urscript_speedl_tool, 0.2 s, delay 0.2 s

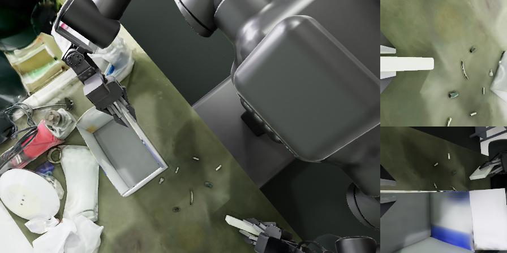R -168 755 139, 48 64 -60, -81 6 -59, 15. L 164 830 -163, -58 79 23, 37 0 93, 24. Camera 871, 0 99 16, 100 0 0

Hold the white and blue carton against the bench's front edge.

speedl(in_tool([0.029, -0.011, -0.039, 0.00, 0.00, 0.00]), a=5) # right
rq_move(255) # right
speedl(in_tool([0.021, -0.002, -0.030, 0.00, 0.00, 0.03]), a=5) # left
rq_move(255) # left
